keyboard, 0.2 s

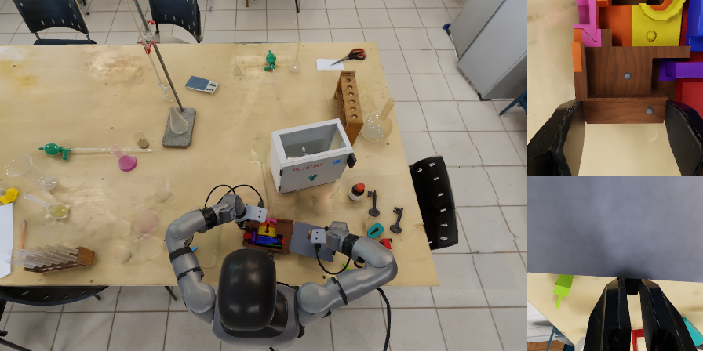R 258 984 211, 24 97 -3, 18 -2 98, 10. L -64 988 298, 27 96 -5, -17 0 -99, 53. Camera 1024, -1 90 44, 100 1 0

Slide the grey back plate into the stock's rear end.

R> d1 w6 q2 x10 L> d1 s1 e1 x13
